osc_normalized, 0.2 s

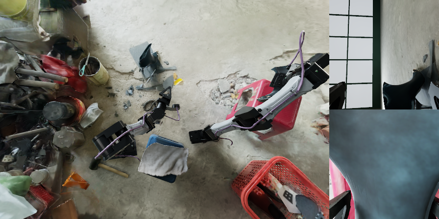R 184 -627 369, 4 -48 -88, -57 -73 37, 72. L 273 -65 227, 84 -54 -11, -12 1 -99, 88. Camera 27 54 1000, 19 -10 -98, -15 -99 7

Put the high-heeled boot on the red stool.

[-0.147, -0.074, -0.020, 0.000, 0.046, -0.041, 0.30, 0.000, 0.000, 0.000, 0.000, 0.000, 0.000, -0.99]
